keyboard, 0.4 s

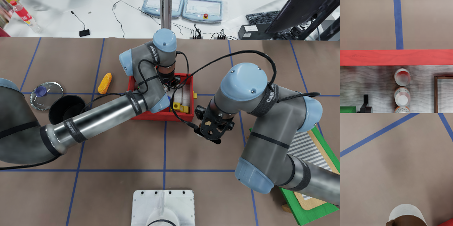R 153 579 177, 0 100 1, -87 -1 49, 30. L -11 701 405, 0 100 0, 100 0 -5, 27. Camera 788, 1 93 36, 100 -1 0

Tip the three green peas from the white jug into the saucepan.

R> x30
